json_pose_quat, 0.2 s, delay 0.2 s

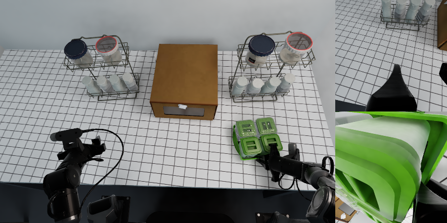R 246 -273 29, 38 46 -80, -86 -14 -49, 9. L 199 359 256, 68 20 -70, 27 -96 -1, 59. Camera 1 7 915, 44 12 -89, 10 -99 -9
{"right": {"position": [0.246, -0.273, 0.029], "rotation": [0.316, -0.755, 0.575, -0.014], "gripper": 0.009}, "left": {"position": [0.199, 0.359, 0.256], "rotation": [0.055, -0.914, -0.125, -0.382], "gripper": 0.059}}

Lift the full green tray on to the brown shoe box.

{"right": {"position": [0.247, -0.274, 0.068], "rotation": [0.309, -0.760, 0.571, -0.019], "gripper": 0.000}, "left": {"rotation": [0.055, -0.914, -0.124, -0.382], "gripper": 0.060}}
